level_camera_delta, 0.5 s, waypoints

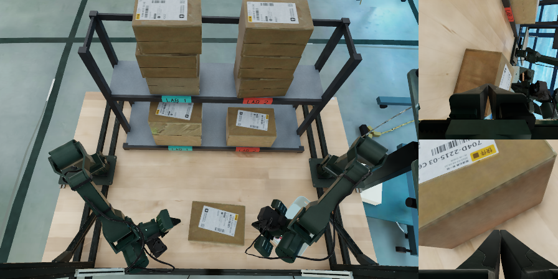R 186 934 109, -61 78 16, 49 21 85, 0. L -87 922 120, 82 46 34, 41 -89 21, 0. Camera 1028, 2 90 43, 100 -3 0

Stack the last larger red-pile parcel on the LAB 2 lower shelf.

R492506499500500500500 L510515499501501500500
